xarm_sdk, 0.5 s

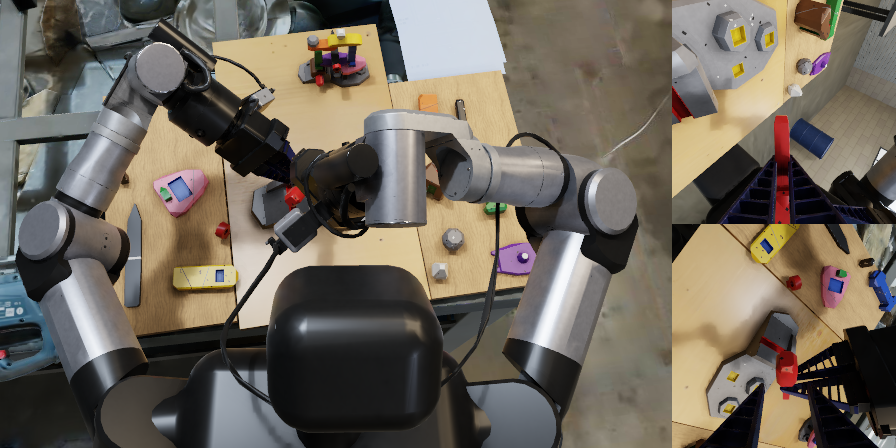R 337 30 214, 20 41 -89, 62 65 44, 38. L 382 31 159, -32 -75 -57, 13 -64 76, 12. Camera -9 -1 1063, 33 -2 -94, -2 -100 1
right.set_servo_cartesian([336.9, 29.6, 214.4, 153.8, -7.0, 140.0])
right.set_gripper_position(316)
left.set_servo_cartesian([381.5, 30.7, 159.1, 127.1, 17.9, -10.2])
left.set_gripper_position(96)

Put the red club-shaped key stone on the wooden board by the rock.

right.set_servo_cartesian([344.3, 40.6, 192.5, 154.1, -7.4, 139.4])
left.set_servo_cartesian([381.7, 30.4, 160.0, 127.1, 17.7, -10.3])
left.set_gripper_position(0)
